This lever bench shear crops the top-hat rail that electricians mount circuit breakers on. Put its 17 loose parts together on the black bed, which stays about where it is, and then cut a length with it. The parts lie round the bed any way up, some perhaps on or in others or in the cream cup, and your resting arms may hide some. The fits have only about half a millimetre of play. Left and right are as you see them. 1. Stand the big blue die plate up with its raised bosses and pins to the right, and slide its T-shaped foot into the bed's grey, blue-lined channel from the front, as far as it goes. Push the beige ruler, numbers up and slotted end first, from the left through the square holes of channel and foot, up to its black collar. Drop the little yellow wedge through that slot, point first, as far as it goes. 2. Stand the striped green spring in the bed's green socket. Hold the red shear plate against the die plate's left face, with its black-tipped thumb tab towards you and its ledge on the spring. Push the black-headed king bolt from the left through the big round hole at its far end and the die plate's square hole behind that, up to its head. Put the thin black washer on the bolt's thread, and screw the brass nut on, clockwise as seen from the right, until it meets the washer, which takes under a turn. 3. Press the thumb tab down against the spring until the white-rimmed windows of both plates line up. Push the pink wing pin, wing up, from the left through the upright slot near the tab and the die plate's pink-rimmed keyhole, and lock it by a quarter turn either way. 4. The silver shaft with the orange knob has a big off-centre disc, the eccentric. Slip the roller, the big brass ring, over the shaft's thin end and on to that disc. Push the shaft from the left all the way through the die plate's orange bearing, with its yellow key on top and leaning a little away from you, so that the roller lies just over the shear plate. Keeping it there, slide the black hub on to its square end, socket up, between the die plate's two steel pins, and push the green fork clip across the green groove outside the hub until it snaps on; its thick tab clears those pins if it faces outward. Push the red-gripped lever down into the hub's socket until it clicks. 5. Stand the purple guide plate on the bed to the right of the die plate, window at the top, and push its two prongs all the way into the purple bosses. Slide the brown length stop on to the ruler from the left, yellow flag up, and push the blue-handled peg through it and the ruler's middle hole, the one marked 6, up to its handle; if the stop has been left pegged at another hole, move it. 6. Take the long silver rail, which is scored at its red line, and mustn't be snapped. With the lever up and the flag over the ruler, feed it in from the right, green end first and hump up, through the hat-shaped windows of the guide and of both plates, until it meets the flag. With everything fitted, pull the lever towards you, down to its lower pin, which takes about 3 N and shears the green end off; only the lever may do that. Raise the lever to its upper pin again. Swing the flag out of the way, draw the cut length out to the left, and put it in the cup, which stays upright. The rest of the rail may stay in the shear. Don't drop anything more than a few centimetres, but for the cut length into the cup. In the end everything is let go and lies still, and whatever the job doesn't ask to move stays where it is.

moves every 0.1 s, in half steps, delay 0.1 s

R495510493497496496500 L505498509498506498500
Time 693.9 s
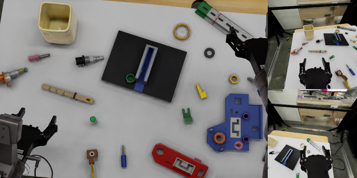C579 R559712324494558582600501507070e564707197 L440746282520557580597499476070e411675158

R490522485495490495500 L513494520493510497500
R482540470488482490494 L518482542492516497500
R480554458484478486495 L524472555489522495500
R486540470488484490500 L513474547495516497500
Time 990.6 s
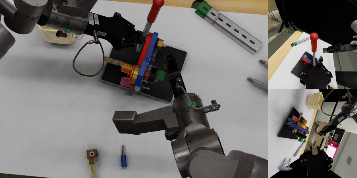C579 R519721310488559580480420557019e601683226 L503721322587548496520457412008e396678260

R540512494484520529500 L498492498475478483493
R546510495484522527500e508512440 L498492500477478483493
R546512493484522527500e503514439 L498494500477478481493
R544514494484520529500 L498494498475478481493
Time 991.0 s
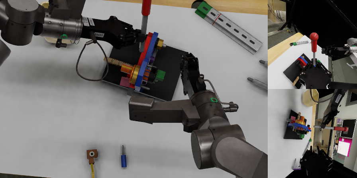C579 R526722309486566574506426567019e602685216 L503718322593536503526440424008e395683253

R544516494484520529500 L498498498475478483493
R548514493484522529500 L500498498475478481493e508536458
R546514493484522527500 L502500498486488490493e510526472
R548514495484522527500 L502502498495498497493
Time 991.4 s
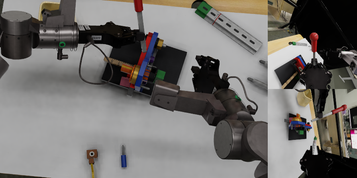C579 R534725308482571568531439573019e603686206 L503718322596527511528426438008e395688247

R546514495484520529500
R546514495484520527500
R544512496484522527500e482514462
R540512494484522529500e479518465
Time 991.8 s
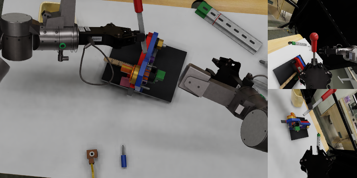C579 R543727307476575562552456573019e602687199 L503718322596527511527426438008e396689247

R538514495482522529500
R540514494482520529500
R536510497484522529500
R536510497484522527500
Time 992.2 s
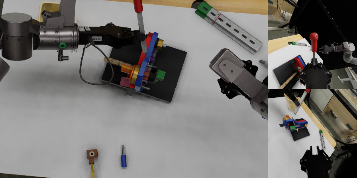C579 R550729306468576557570478568019e598690194 L503718322596527511527426438008e396689247

R530510496484520529500
R528508498486520526500
R518506497490514516500
R512504498490512516500
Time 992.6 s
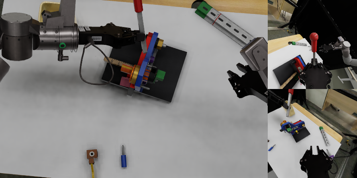C579 R555730306463576554580497559019e594692192 L503718322596527511527426438008e396689247

R510504497489512520500
R514504500490512518500
R512502500487516522500
R512502500484520527500
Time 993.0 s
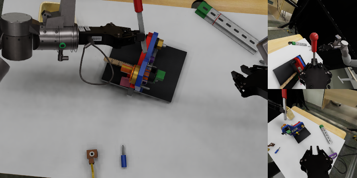C579 R556731305456574551585515551019e591694192 L503718322596527511527426438008e396689247

R510500503486520528500
R507498503486520528500
R502500502494506513500
R501498504505490495500
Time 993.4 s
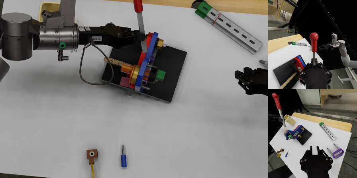C579 R558731305450571550586533539019e588697193 L503718322596527511527426438008e396689247

R500498500505492493500
hold
Re510494499
Re510494501
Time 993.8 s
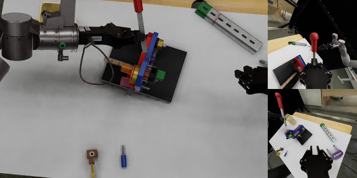C579 R558731305450571550585530543019e589696193 L503718322596527511527426438008e396689247

hold
hold
hold
R498500500507486491500
R496498501512476482500
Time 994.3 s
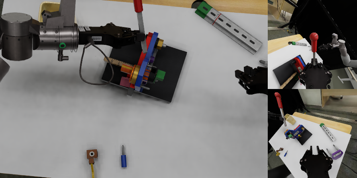C579 R557731305450571549584527547019e592694193 L503718322596527511527426438008e396689247

R496496499513472478500
R490492501515472478500
R488490502515472478500
R484490502515470478500
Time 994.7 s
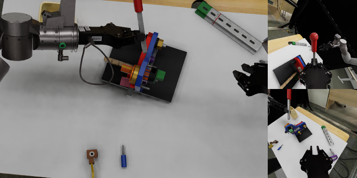C579 R556730305452574547576508565019e599689195 L503718322596527511527426438008e396689247

R484488502515470478500
R482484503515472478500
R480482505515472478500
R477482505515472480500
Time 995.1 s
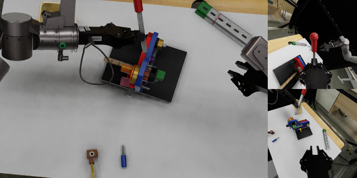C579 R552727306454576545560489579019e604684198 L503718322596527511527426438008e396689247

R477480505515472480500
R475480506515472478500
R473478508515470478500
R471476506515470480500
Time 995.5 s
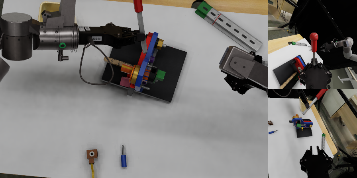C579 R547724306457578544539472588019e607680203 L503718322596527511527426438008e396689247

R471474508515472480500
R469476508515472478500
R469474508517472477500
R467472509517472479500
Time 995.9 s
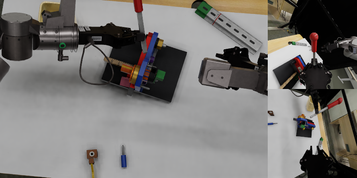C579 R541720308460580545516458589019e609678210 L503718322596527511527426438008e396689247

R467474509515472480500
R467474511515472480500
R463472511515470480500
R463472511515470480500e501480546
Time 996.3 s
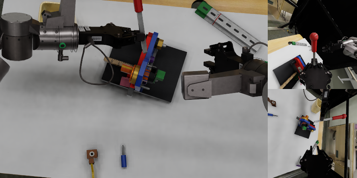C579 R535715309463581545490448585019e609676217 L503718322596527511527426438008e396689247

R463472511517472479505e503476548
R467472513519472477505
R465472511517472477500
R461472512515472480500
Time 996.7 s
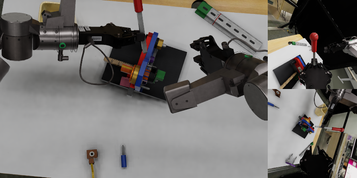C579 R528711311467582547464443574023e608673226 L503718322596527511527426438008e396689247

R461474512515470480500e495476547
R465476513515472480500e497468547
R470476516517472479500
R467476513517472479500
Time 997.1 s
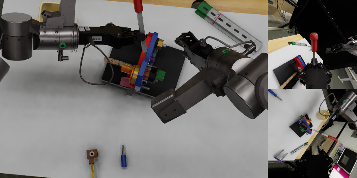C579 R521706313469581549442442557023e606670235 L503718322596527511527426438008e396689247

R467480513517472479500
R467480513515472480500e490466544
R471482512515472478500e494456543
R474480516517472477500
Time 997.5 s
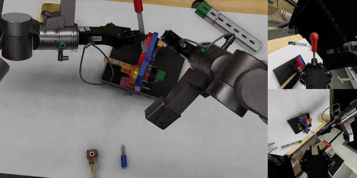C579 R515703315471580552423448537023e604666243 L503718322596527511527426438008e396689247

R474482516517472479500
R476486514515472480500
R475490512515474478500e491462534
R478490513517474477500e491456534
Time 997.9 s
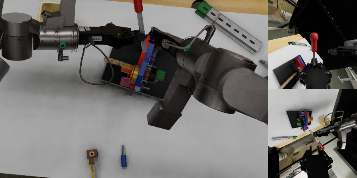C579 R509701317472579554411458515023e601661249 L503718322596527511527426438008e396689247

R480488515519472477500
R482492515517472479500
R484498512515472480500
R488500514515472480500e495468519
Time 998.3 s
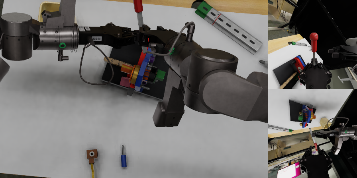C579 R506700319472577558404472491023e599655254 L503718322596527511527426438008e396689247

R488502512515472480500e494466517
R492502515517472477500
R494506513510484486500
R495508511503494495500
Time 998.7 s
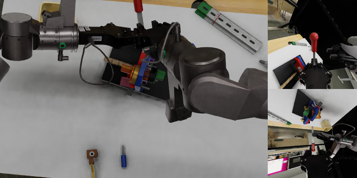C579 R504701322472575560405487472023e598651256 L503718322596527511527426438008e396689247

R495508511502496498500
R495510511
R495510511504498497500
R495508509
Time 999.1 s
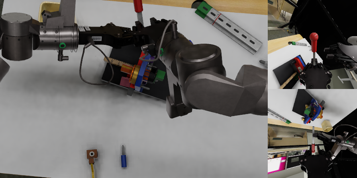C579 R503703324472574561405488470023e597651257 L503718322596527511527426438008e396689247

R497506505e497490507
Re499490504
hold
hold
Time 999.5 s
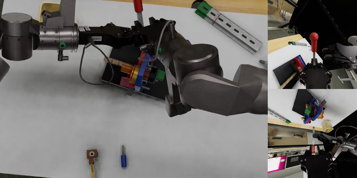C579 R503704324472574561405489470023e597651258 L503718322596527511527426438008e396689247

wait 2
R497506510
R495514521
R498512514
R497514510
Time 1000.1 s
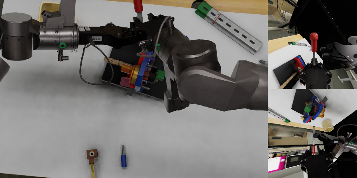C579 R502706327472574561405489470023e595651259 L503718322596527511527426438008e396689247

R493516511500502500500
R495516511
R497510507
R499510506
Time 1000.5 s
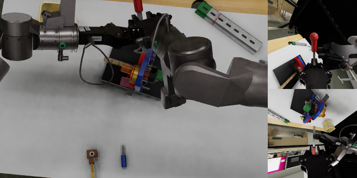C579 R501708329472574561405489471023e594652259 L503718322596527511527426438008e396689247

R497512507
R495512507
R495512509
R497510507
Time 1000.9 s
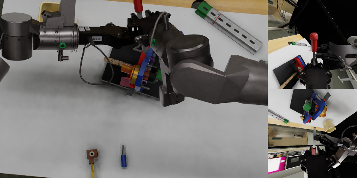C579 R500710331472574561405489471023e593653260 L503718322596527511527426438008e396689247

R498506502500500500476
R498502500500500500477
R500502500500500500485
R500502500500500500485
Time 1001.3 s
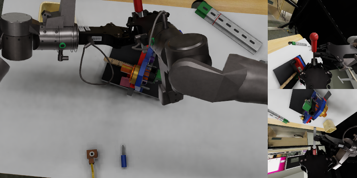C579 R500710331472574561405489471016e592653260 L503718322596527511528426438008e396688247

R500500500500500500485
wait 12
R498498500500500500491
R498498500500500500491
R498500500500500500492
L500500498500500500514
L500500498500500500511
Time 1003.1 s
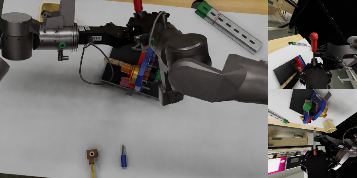C579 R500711331473574561405489471009e592653260 L503718322596527511528426438009e396689247

L500500498500500500509
hold
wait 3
L480494499
L461490497
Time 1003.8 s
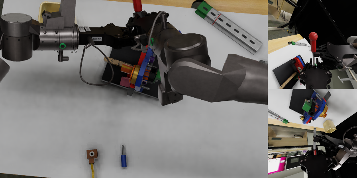C579 R500711331472574561405489471010e592653260 L502717321596527510527426438018e394688246

L451488499
L451486497
L457492496501496506500
L463500497503494510500
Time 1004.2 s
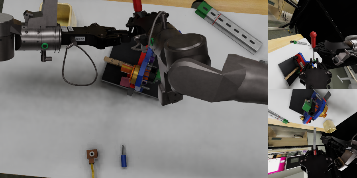C579 R500711331472574561405489471010e592653260 L492715321595528512530427439018e388684243

L450506493504490516500
L432510494505486521500
L442506492505490518500
L447510494505492518500
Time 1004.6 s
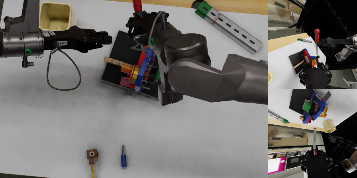C579 R500711331472574561405489471010e592653260 L481717320590539520543433439018e381680236

L437518495505490520500e471478466
L428520494505488521500e470474462
R493502497500500502491 L430524492503488524500
R489504492499500504491 L432526492505490523500
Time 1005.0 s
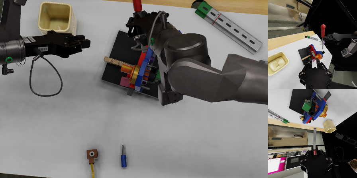C579 R500711331472574561405488471010e592653260 L467721319581552528558443441018e375674230

R484506488499500506491 L432526494505490523500
R487504492 L457518496502494514500
R475508483499500506491 L459516496504494514500
R460510473498502512491 L443522494505492520500
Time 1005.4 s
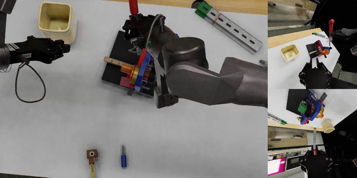C579 R497712329470573561405484472010e591655260 L457726318571561535568453443018e370668226

R460512471497500510491 L442524492503494520500
R455512466496502513491 L455518494502496516500
R448512459494504517491 L457516496504494516500
R447514457494502517491 L461512497504494514500
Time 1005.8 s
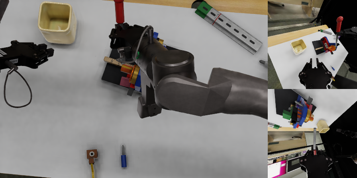C579 R487714323463571560407474475010e588660261 L446730317561568540576464446018e368662223

R449512457494502517491 L491498491499502504500
R447510453495504519491 L513482490495508497500e502506500
R463508467496502513491 L514482496497506494500e504510499
R472508472495502509491 L525470492495510491500
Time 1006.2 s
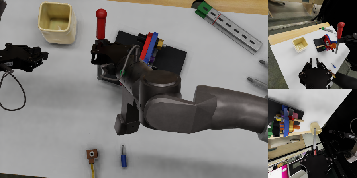C579 R478716315457569558410462478010e585665260 L446728315562569537574463444018e367660223

R470504472495504511491 L539458476486516488500
R474502473495502509491 L533460487490512489500
R488502486 L534464483488514488506
R497500496 L538466472484518484506
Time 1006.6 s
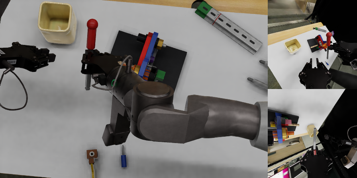C579 R474716311455568558412457481010e583668260 L453721310571567522565451441020e368662225

L530470484490514487500
L522482487490512489500
L523488480486514488500
L520490483488512490500
